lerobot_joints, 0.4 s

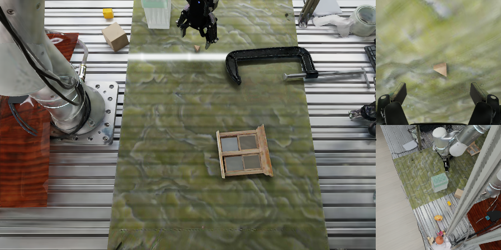R joints 23 -27 26 124 -20 46 3, 366 243 43, -11 -18 -98, 86 -51 0, 84. Camera 348 -346 818, 0 35 -94, 100 1 0
{"j1.pos": 22.6, "j2.pos": -27.5, "j3.pos": 25.5, "j4.pos": 124.5, "j5.pos": -20.1, "j6.pos": 45.6, "j7.pos": 3.5, "grip.pos": 90}

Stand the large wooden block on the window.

{"j1.pos": 20.5, "j2.pos": -13.3, "j3.pos": 32.9, "j4.pos": 122.8, "j5.pos": -9.2, "j6.pos": 32.3, "j7.pos": 2.6, "grip.pos": 90}
